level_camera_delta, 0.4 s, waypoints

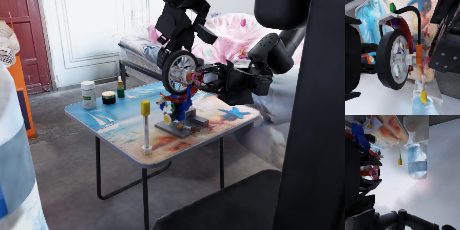R 81 270 884, -94 -10 -34, 8 -99 7, 41. L -22 260 1007, -41 91 2, -72 -31 -63, 38. Camera 461, 0 40 92, 100 0 0

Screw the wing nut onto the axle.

R500500500500500500460 L498502500498499502462
